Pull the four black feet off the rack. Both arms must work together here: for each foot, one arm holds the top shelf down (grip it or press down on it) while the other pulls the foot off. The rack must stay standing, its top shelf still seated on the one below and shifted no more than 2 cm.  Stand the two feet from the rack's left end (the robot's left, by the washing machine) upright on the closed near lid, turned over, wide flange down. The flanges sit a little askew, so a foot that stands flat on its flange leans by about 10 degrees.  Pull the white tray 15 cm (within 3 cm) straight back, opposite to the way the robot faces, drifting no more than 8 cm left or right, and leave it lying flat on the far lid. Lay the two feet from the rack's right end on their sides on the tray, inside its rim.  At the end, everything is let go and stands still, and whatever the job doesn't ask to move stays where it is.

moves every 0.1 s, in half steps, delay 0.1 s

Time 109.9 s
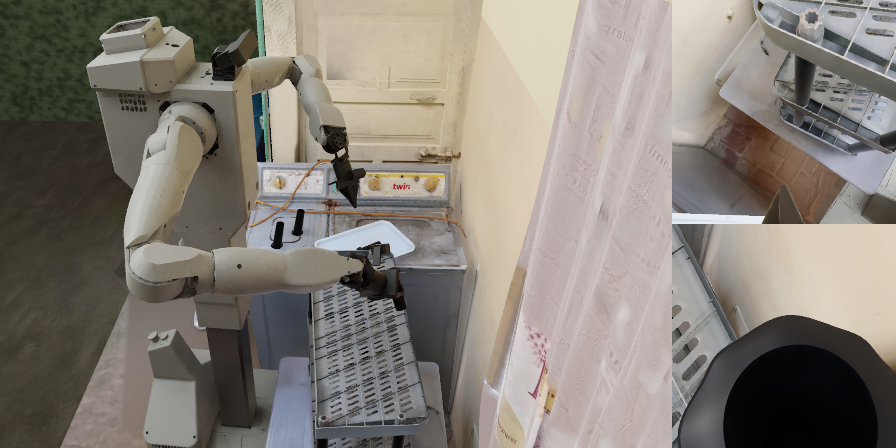C534 R542764559557570544582459460032e408709507 L518769670531581449414501450000e471710801

R489508584488478499490 L492478523490502497500
R497494565494484499490 L496484519492502499500
R500490558494484497490 L498484516492502499500
R498494562488482497490 L498480518492504497500
R494494577488480497490 L497478524491504495500e457494527
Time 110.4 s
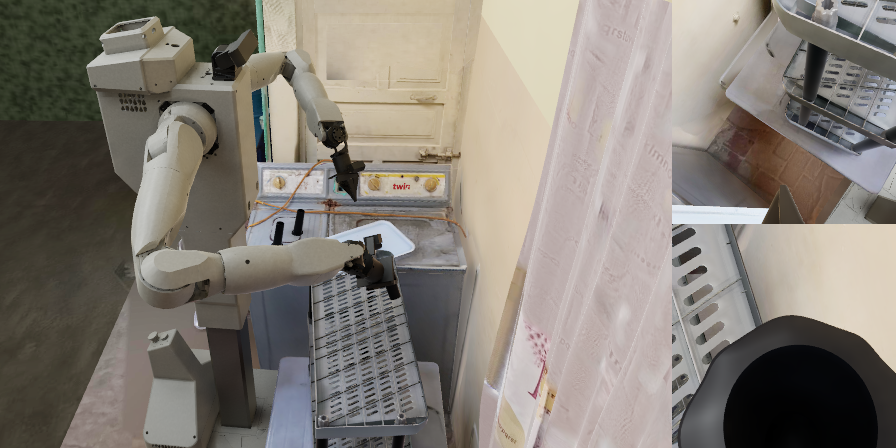C534 R540766573550574545587456477032e412714509 L518768677532578447414501450000e464707807

R495494569496484498490 L498482516494502497500e468500519
R495496563494484499490 L494488515492502499500
R495498563488482499490 L487492513492504501500
R496494577486478497490 L494482521492504497500
R497490569494484497490e532534519 L497484514494502499500
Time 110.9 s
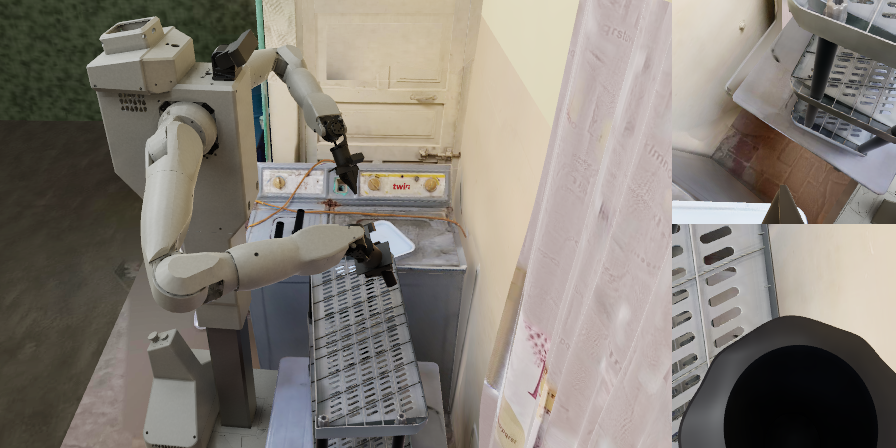C534 R537767589543579544589454495032e419720511 L519765685534576444414502450000e455705812

R497494563494484497490e530534521 L497484512494502499514
R491504565488482499490 L497482514492504497509
R486508578486478501490 L498480520492504497507
R495492565494484499490 L497486514494502497500
R500486560493484495490 L497484510494504497508
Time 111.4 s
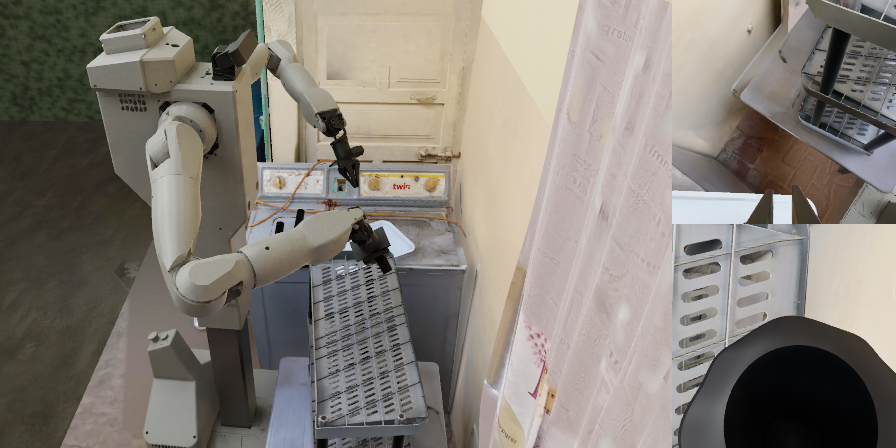C534 R535768605536583543588455514032e427727517 L520763693536574443414502448008e447702816

R496496559488482497490 L497484512492504497510
R490500577486478499490 L498484518492504497506
R495494563494486499490 L497486510494504499500
R496490559492486497490 L497486510494504499510
R494498559486482497490 L497484510494504497510
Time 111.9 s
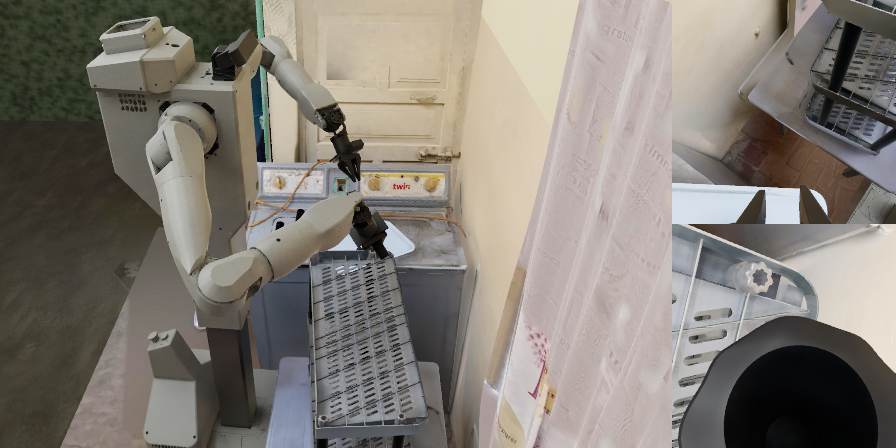C534 R533769619532586540584455530032e438732523 L520762699538572441414502448018e440699819

R492498575485478495490 L500484516494504497506
R489498588487476495490 L500484520494502497510
R489502584487476495490e555528549 L500484518494502497510
R490502579487476495490e554528551 L498484516494504497506
R488508582487476495490 L500486516494504497509
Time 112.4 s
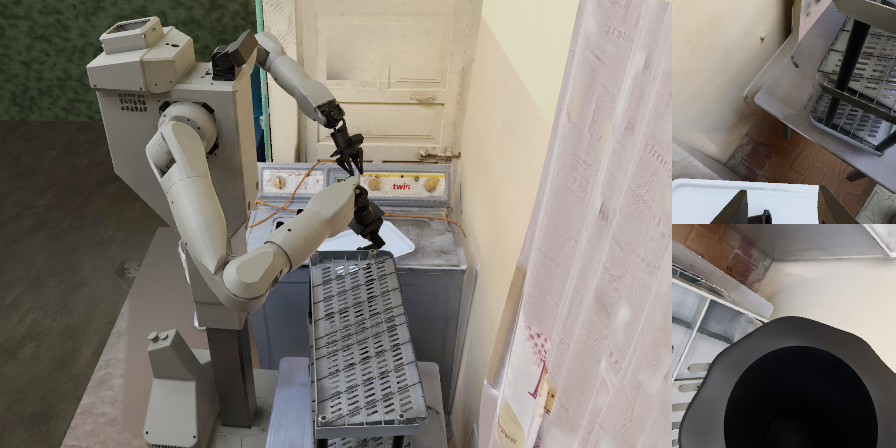C534 R530771634528590533576458550032e449736531 L521760706539569440415503448034e433696821

R486516580488476497490 L502486516494504497509
R488512580487476495490 L500486516494504497505
R497502549493486495490 L498488504494504499500
R495506549493484495490 L498488502494504499508
R493518553489480495490 L496488504494506499508
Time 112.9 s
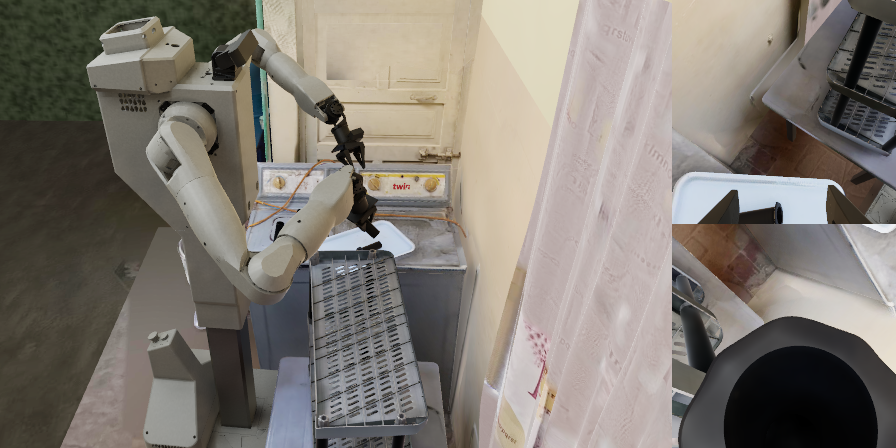C534 R526774650525592529564462566032e460740542 L522759713541567439415503447043e427694822

R489526571487476493490 L497488508494506497506
R490510557493484495490 L499490506496504496500
R491510551493486495490 L498490504496504498508
R495520551491482493490 L496488502494504499507
R491530565489476493490 L499488506494504497505
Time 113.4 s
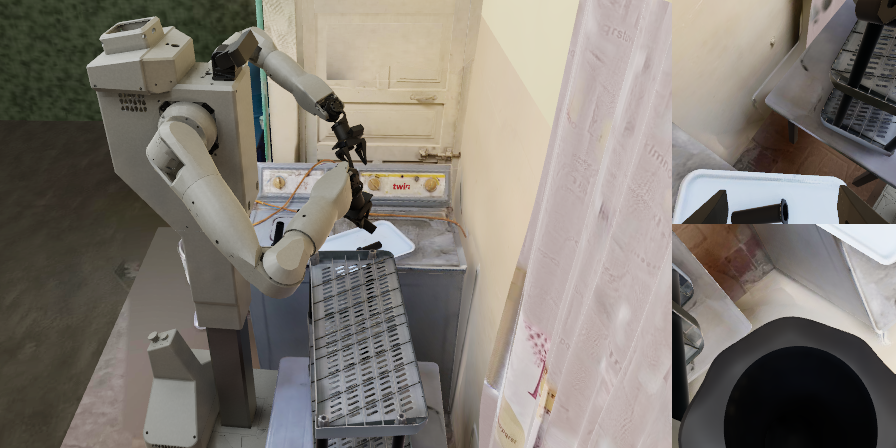C534 R524780662526593525552465578032e466742550 L523758717542566437415503447054e423693823

R488516554494484497490 L498490500496504498500
R491514551493484495490e519518542 L498490502496506498507
R497522551491482491490e517518546 L498488500496506498507
R489538564491478491490 L499488506496504496500
R481528552496484496490 L498490500496504496500
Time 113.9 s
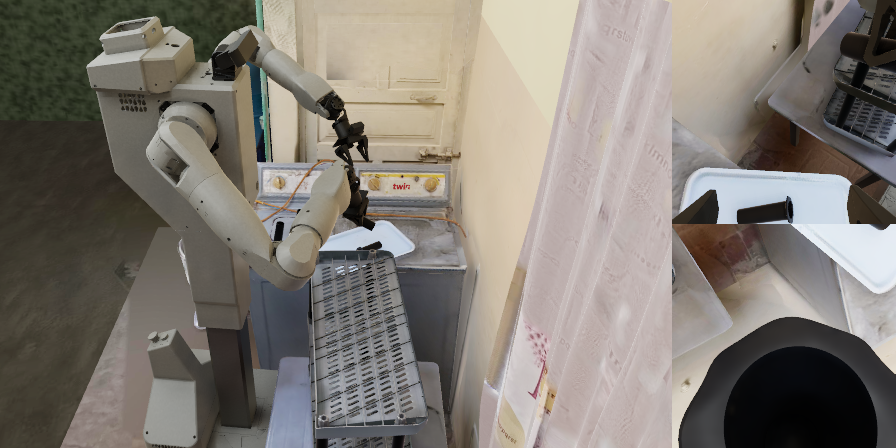C534 R523787674528594521537469588032e471745560 L524758722543564436415503447062e421692823

R487524550495484494490 L498490498496506498507
R495530551493482491490 L496490498494506499507
R490540561491478491490 L498488502494504497500
R489522551495484494490 L498490498496504498500
R491522547495484494490 L498492498496506498506
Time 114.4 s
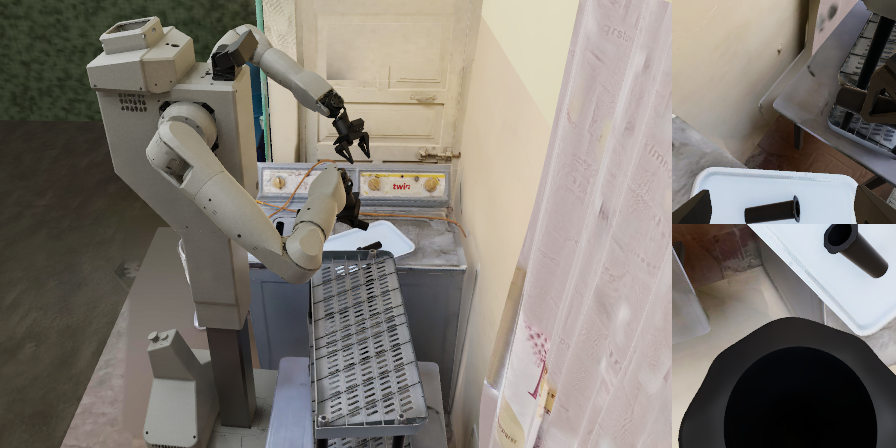C534 R518797687529593520521473594032e475748571 L524757726544563436416504446068e418690824

R495532551495480490490 L498490496496506498506
R492546557493478489490 L498490500496506498500e498488500
R487528548495484494490 L496490496496506498500e500488500
R489526545495484494490 L494496497496506498505
R493536549495482490490e493528545 L488506497496504502505
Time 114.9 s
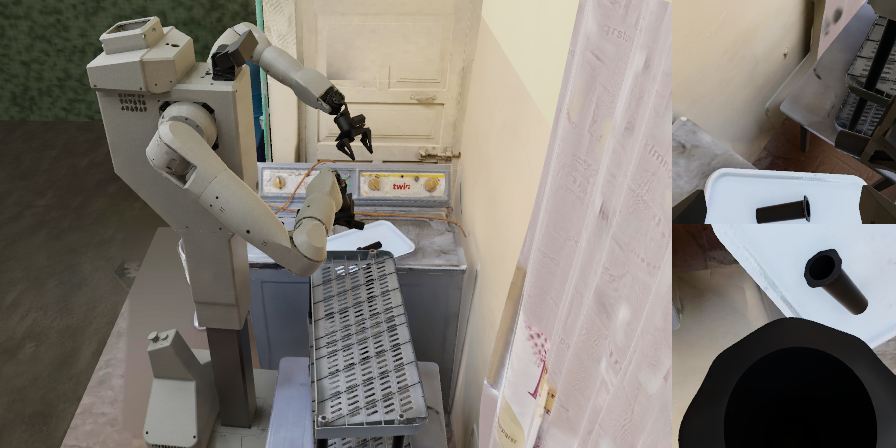C534 R516805698533592521504477597032e477751580 L526755729545561435416505446074e417689824

R490550555493478489490e487536552 L492500499496504500500
R479538546498484496490 L497490494496506498500
R479538544498484496490 L497490492496506498505
R489540547495482492490 L497490492496506498505
R493548553493480489490e481534550 L497488494494506497500
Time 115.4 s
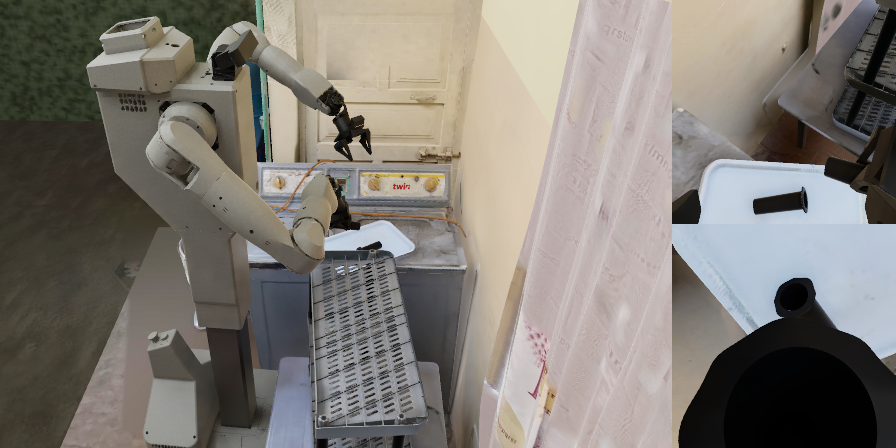C534 R513815708536591522488481597032e475756589 L525757731545562435416504446080e415688824

R489530545497484492490e472538539 L499490494496506496500
R479538544500486496490 L497490492496504498500
R477552547497480494490 L497492490496506498500
R489556547495480490490 L497490492496506498500
R492530539497486492490e470534537 L497492490496506498500
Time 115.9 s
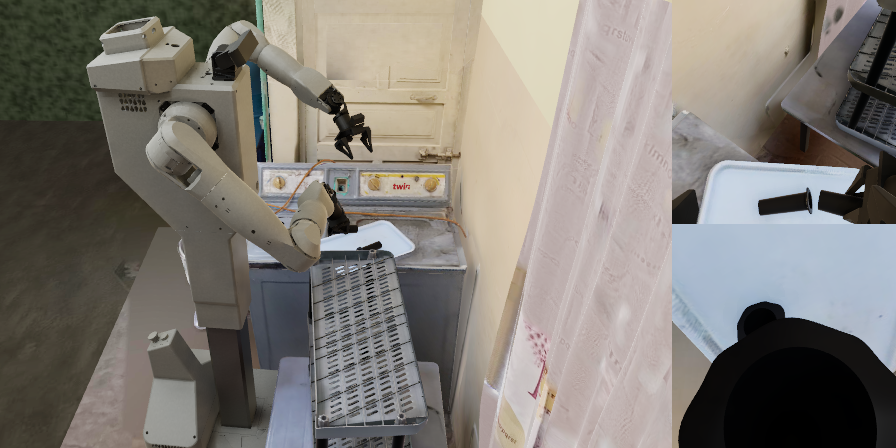C534 R511826718539588525471486595032e472762598 L526756734546560435416505446081e414687824

R490530541497486492490e460540538 L497492490496506498506
R481550546497482494490 L495492490496506498506
R473570549493478495490 L497492492496504498500
R481556552497480492490e467530550 L497492492496506498500
R493542551499484490490e457534549 L497492490496506498500
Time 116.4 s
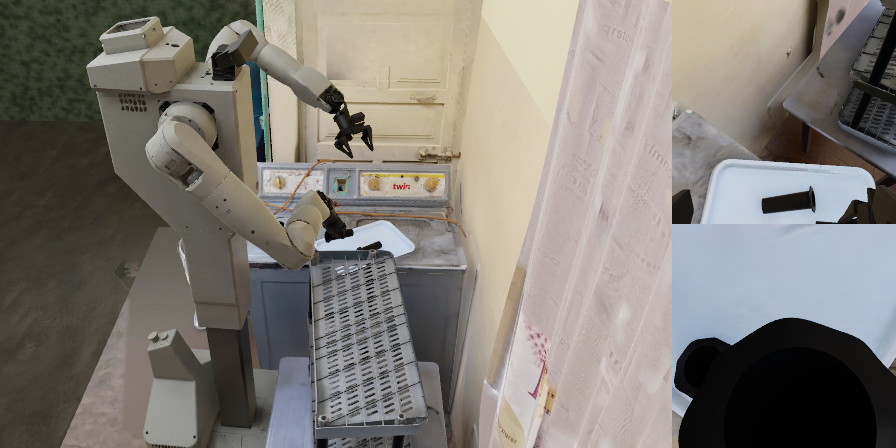C534 R509838728542586529455492589032e467767608 L526756736546560434416505445086e413687824

R487534530500492496490 L497490488496506498500
R482544516496494500490 L495492486496506498500
R499536514e468522525 L497492486496506498500
R515532512e464524526 L497492486496506500500
R497520510 L497492486496506500500
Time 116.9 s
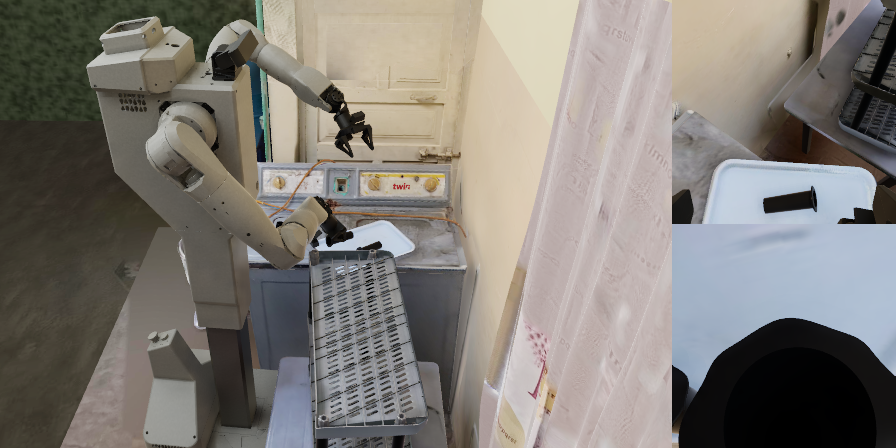C534 R510846734544584530450495586032e460772615 L526756737546559434416504445086e412686824

R483524510 L494492485498506498500
R497518508 L496492482498506498500
R505516508e475514515 L496490482496506498500
R507512507e473516513 L496490482496506498500
R495518507 L497494488
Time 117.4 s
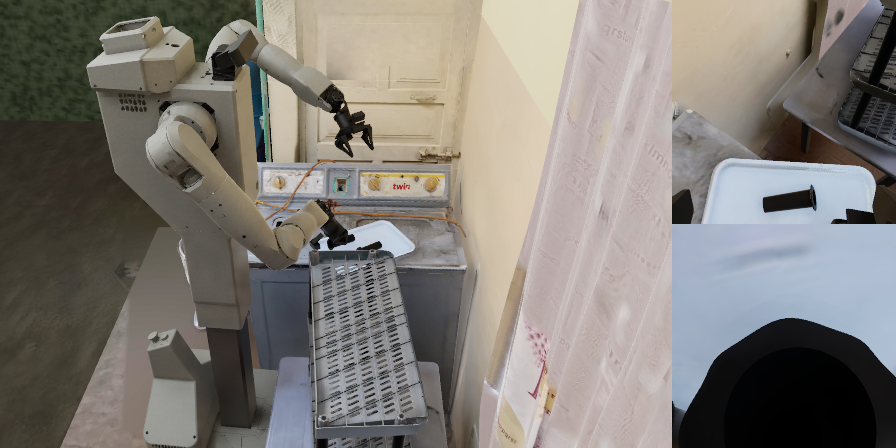C534 R511850735544584530450495586032e456775618 L526756737546559434416504446086e412686824

R489520507 L499496492
R499514508 L499496494
R503506506 L500498496
R503500506e485508506
R502498504e482510504
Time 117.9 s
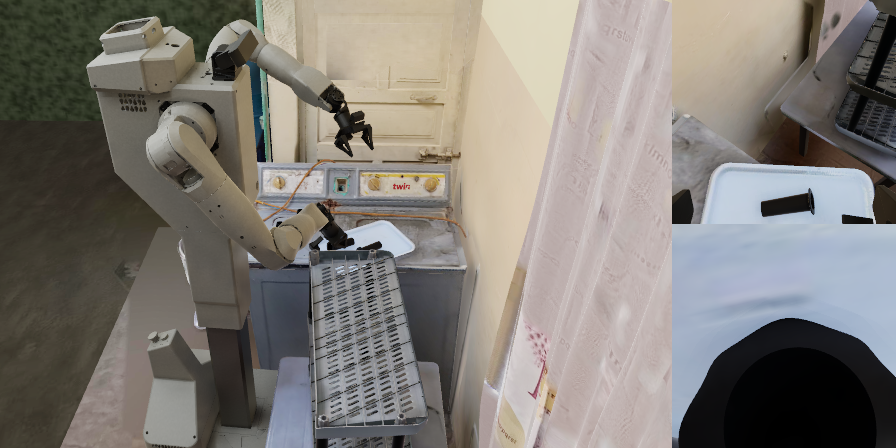C534 R510854736543585530450495586032e453776620 L526755736545559433415504447086e413686824

R494502505502498500520
R490504505500498500520
R496500502500498500518
R504498500
R504498502
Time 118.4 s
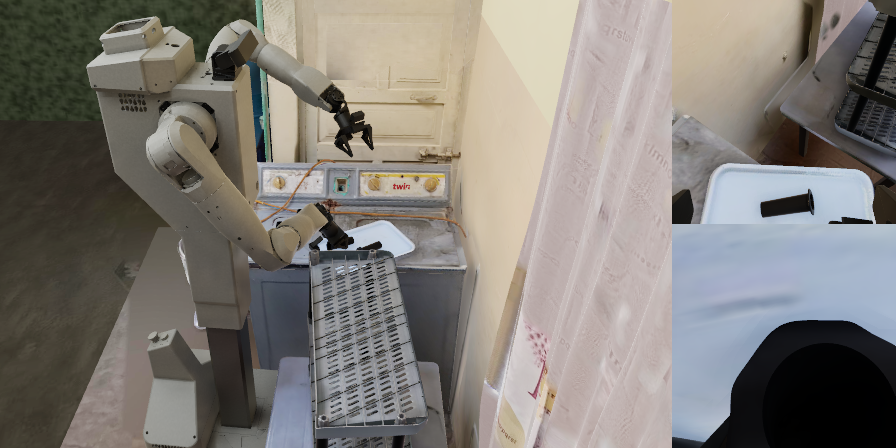C534 R510855736543585531449495586050e452777620 L526755736545558432415504447086e413687824

hold
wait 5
R489474493
R480450486
R470420481502500500511
R467412469500502502511
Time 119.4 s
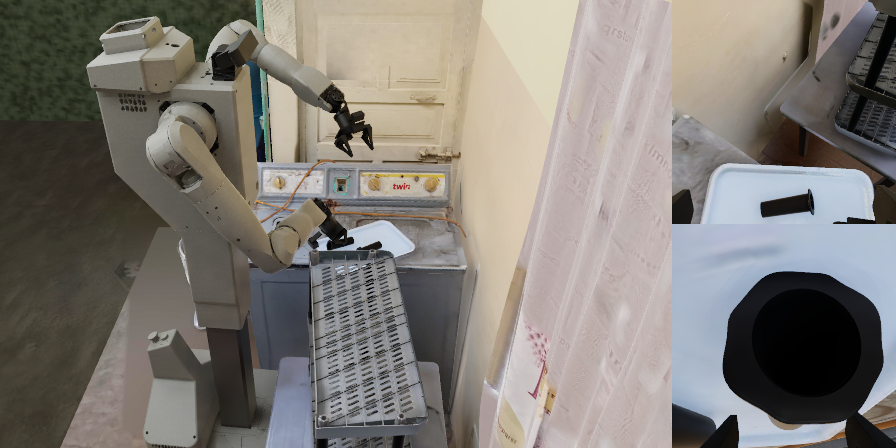C534 R508847736544584532448495585052e452777617 L526755736545558432415504447086e413687824

R469402469500502502536
R471398475500500500530
R481438488500498500518
R491482495
R497508494
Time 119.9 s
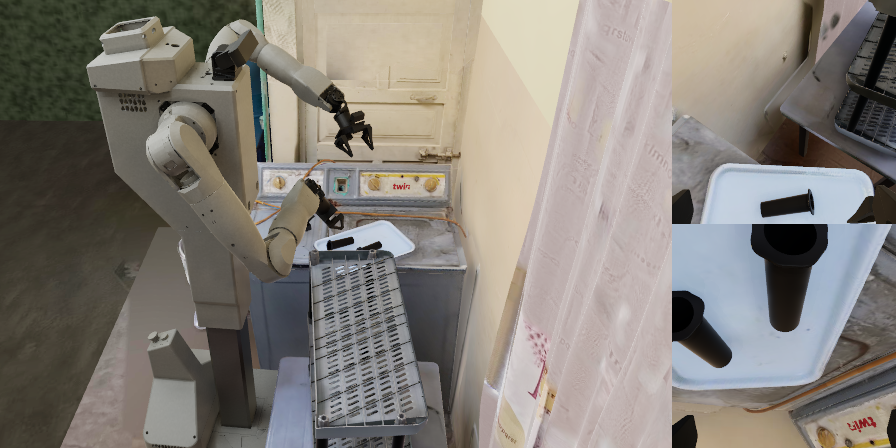C534 R502826732544584532449494586089e451778609 L526755736545558432415504447086e413687824

R497508494
R497506494
R497504494
R500504496
hold
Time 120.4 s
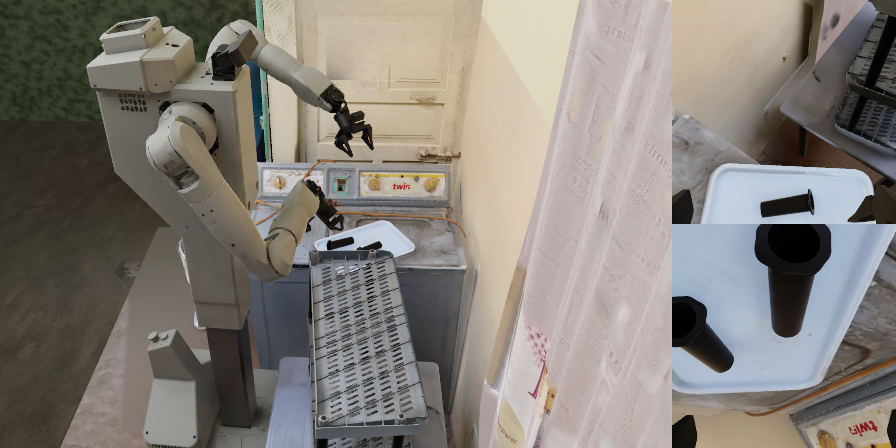C534 R502827731543584531449495586089e451778608 L526755736545558432415504447086e413687824

hold
hold
hold
hold
hold
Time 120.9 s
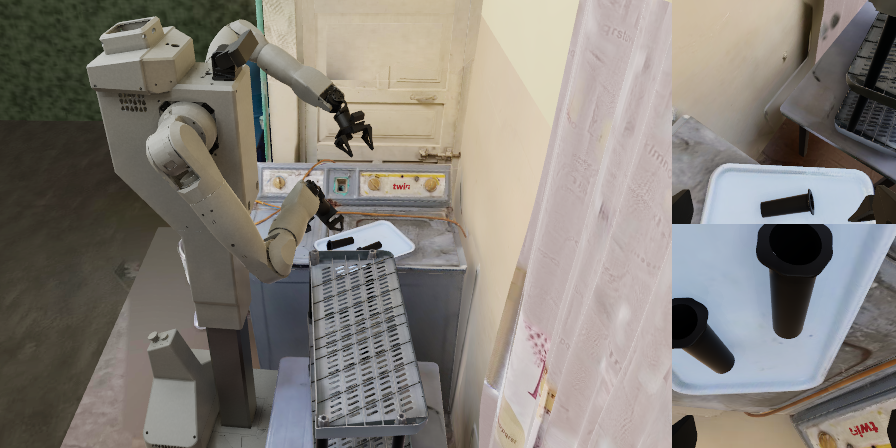C534 R502827731543584531449495586089e451778608 L526755736545558432415504447086e413687824

hold
hold
hold
hold
hold
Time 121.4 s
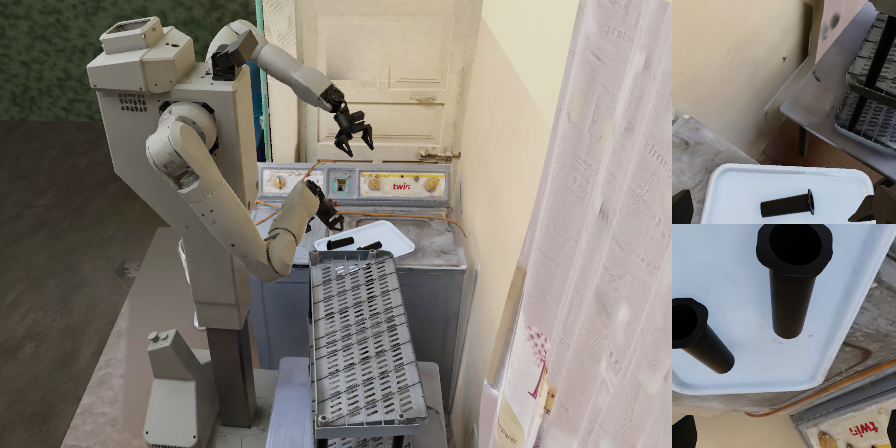C534 R502827731543584531449495586089e451778608 L526755736545558432415504447086e413687824

hold
hold
hold
hold
hold
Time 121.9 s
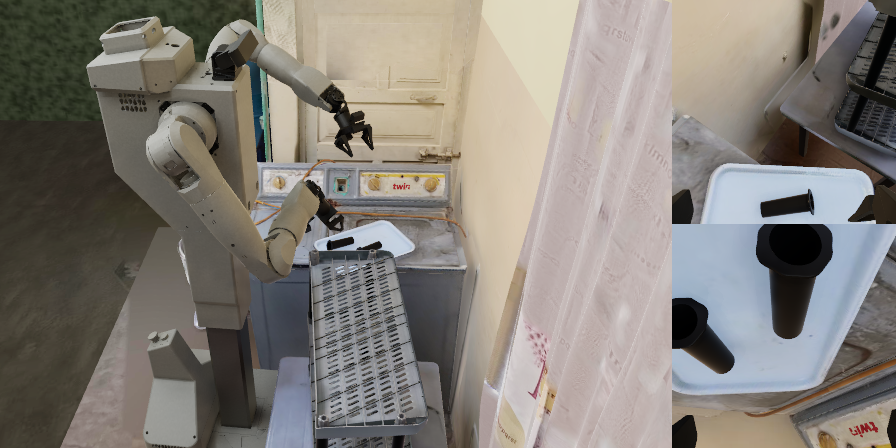C534 R502827731543584531449495586089e451778608 L526755736545558432415504447086e413687824

done
